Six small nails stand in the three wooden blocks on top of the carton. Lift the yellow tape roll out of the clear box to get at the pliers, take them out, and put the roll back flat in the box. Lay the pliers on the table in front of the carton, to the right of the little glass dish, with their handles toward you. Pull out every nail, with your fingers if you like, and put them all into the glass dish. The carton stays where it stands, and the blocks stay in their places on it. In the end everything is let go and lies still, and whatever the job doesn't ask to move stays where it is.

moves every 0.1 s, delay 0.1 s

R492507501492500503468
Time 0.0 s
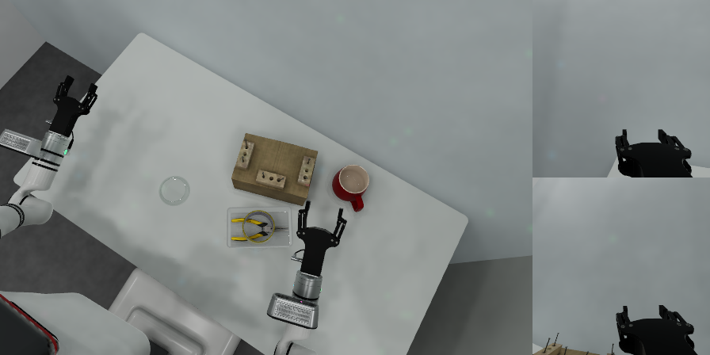C573 R534682289519465592595482474062e497665194 L385701373533486593594495466063e365666270

R485514501484500506468
R482520495478502508479e482494414
R482523492476502508500e482489431
R482523493477502509500e485487450
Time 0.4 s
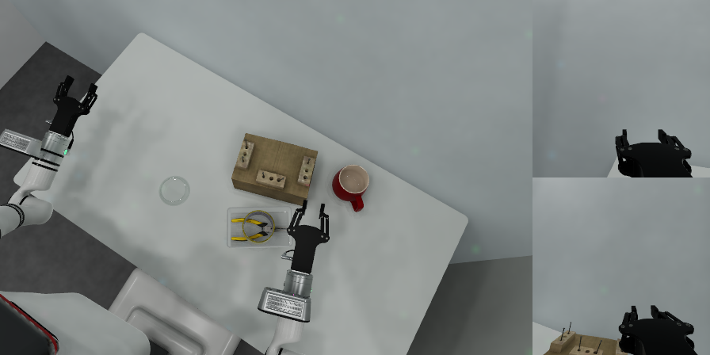C573 R525688291521493598597486478030e492664172 L385701373533486593594495466063e365666270

R485522494479502508500
R484520497480501507500
R484519497480500507500
R483518498481500508500
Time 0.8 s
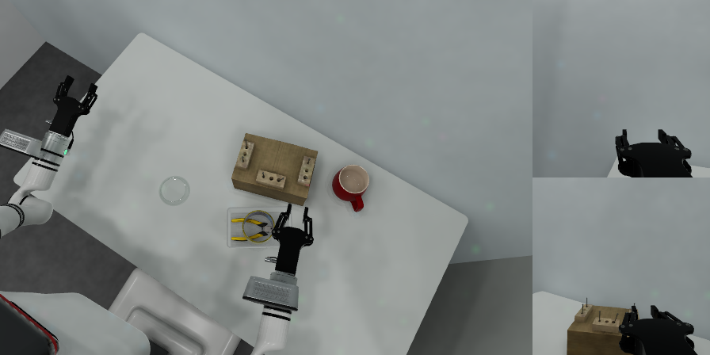C573 R518696290521523595598491481030e489661163 L385701373533486593594495466063e365666270

R483518498481501507500
R482518499481501507500
R481517500482501508500
R481515501482504508500
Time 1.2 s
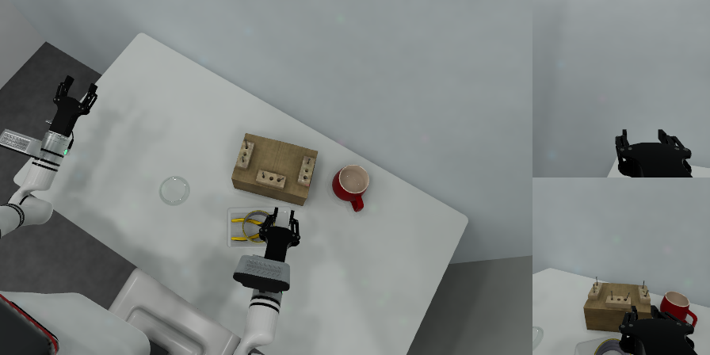C573 R511704289519551584598496480030e487663168 L385701373533486593594495466063e365666270

R481514502482506507500
R480512503483506507500e502513543
R480512503483506507500e513508547
R481512503483504506500
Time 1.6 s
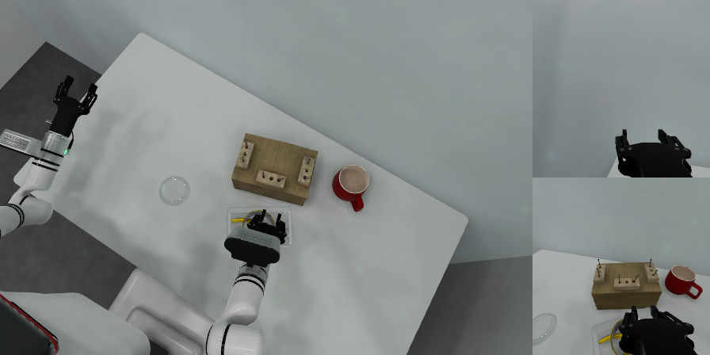C573 R504710289520573566596500471030e487668185 L385701373533486593594495466063e365666270

R480512503483505507500
R478513503483505507500
R476512504483504507500e514490554
R485506503491502504500e521489532
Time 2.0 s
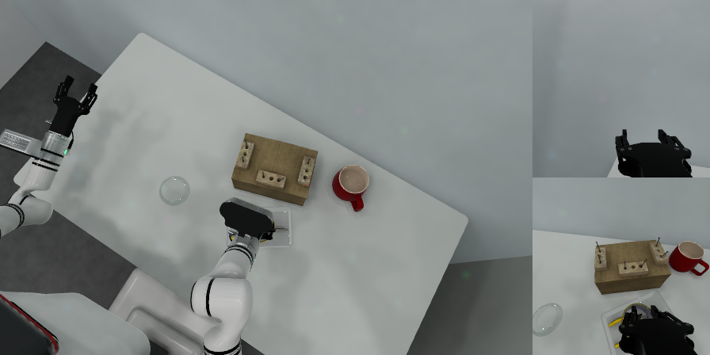C573 R497716289516588546593503463030e489667202 L385701373533486593594495466063e365666270

R493503503492501502500
R492509499489504504500
R486507502490503504500
R490504502494501503500e514487519
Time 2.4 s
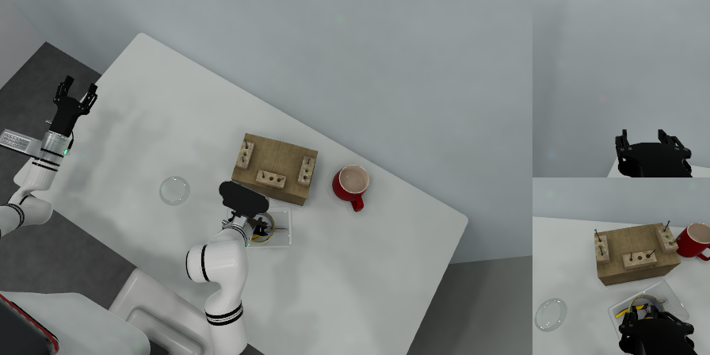C573 R494719289514593533591501459030e493663214 L385701373533486593594495466063e365666270

R493503501495501502500e519486516
R499503500494501501500
R496503501494501501500
R494504501495502502500
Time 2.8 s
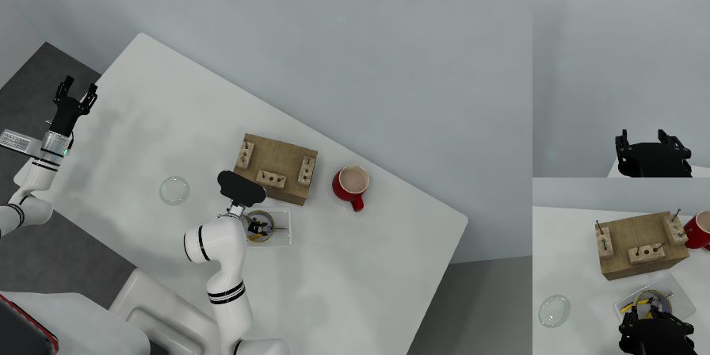C573 R491721289512596525590500457030e497658221 L385701373533486593594495466063e365666270

R492504500495502503500e510486515
R493504500494501503500e513484516
R501500502497500500500
hold
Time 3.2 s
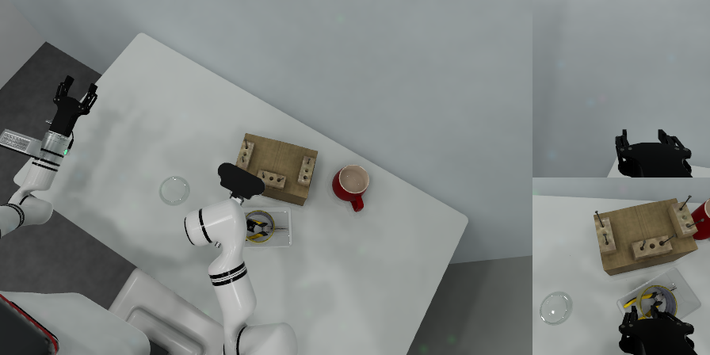C573 R489722289509598519589500455030e498655225 L385701373533486593594495466063e365666270

hold
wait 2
R500509501500499500500
R501517501500498500500
R501518500
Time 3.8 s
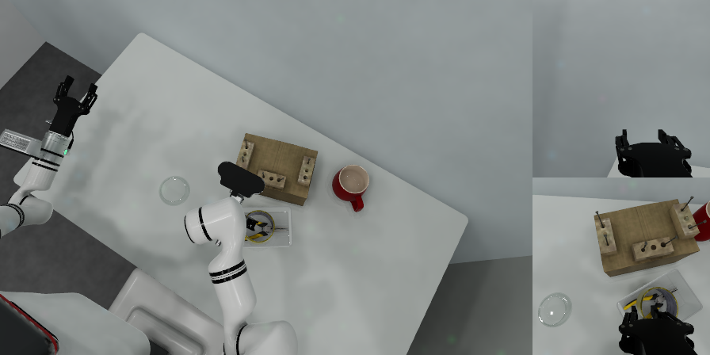C573 R490725290509598519590500457030e498655225 L385701373533486593594495466063e365666270

R500513500500499500500e509496499
R499511500500498500500e511494500
R504508502
R503507501
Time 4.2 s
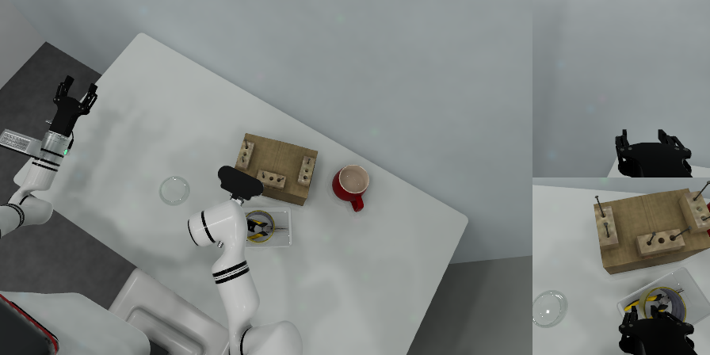C573 R489730290509598519591500458030e500654225 L385701373533486593594495466063e365666270

R501507501500499500500
R501508500e507496500
R500508500500499501500e508495501
R503504501
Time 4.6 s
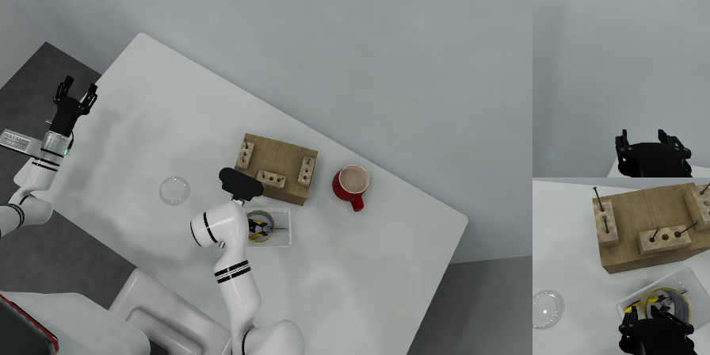C573 R489733290508598519591500459030e501654225 L385701373533486593594495466063e365666270

R502502500
hold
hold
hold
R501500500500499500470
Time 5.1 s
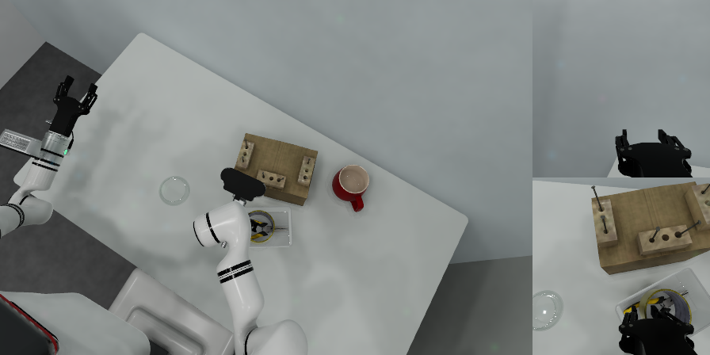C573 R490734290508598519592501460024e502653225 L385701373533486593594495466063e365666270

R501500500500499500470
R501500500500500500483
R500500500500500500495
R500500500500500500495
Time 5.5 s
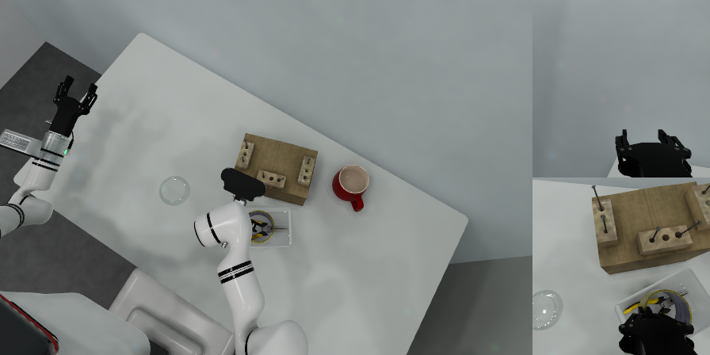C573 R490733290508598519592501460006e503652225 L385701373533486593594495466063e365666270

R500500500500500500495
R500485500
R500469500
R500460501
R500459498
R499471492500504499495
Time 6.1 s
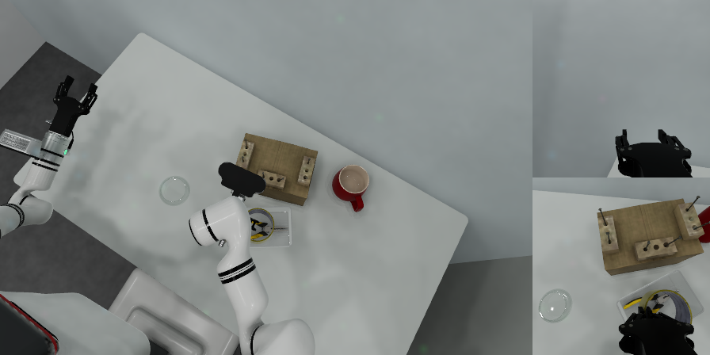C573 R489719289508598519592501460006e505650226 L385701373533486593594495466063e365666270

R498483487500509499495e505495501
R494493476500513500495e502503495
R493497470500516500495
R491501465499517500495
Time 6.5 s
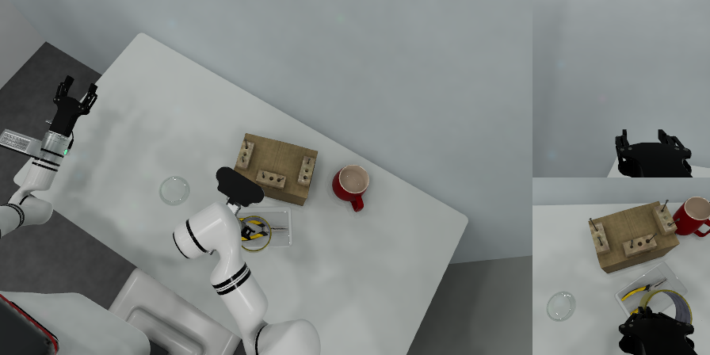C573 R488715280512598518582500442006e505650225 L385701373533486593594495466063e365666270

R488501465499517500495
R489503468500517500495
R490506471500517500495e499505493
R492516478499511501495e506501492
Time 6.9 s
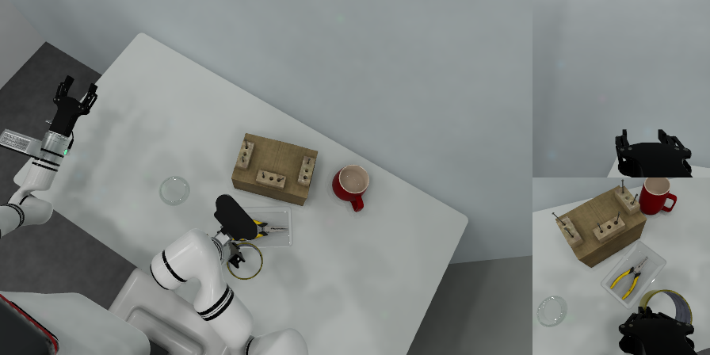C573 R483717267516598513563500422006e503656220 L385701373533486593594495466063e365666270

R497523485500504500495
R500528492
R499528497
R498524500e503500496
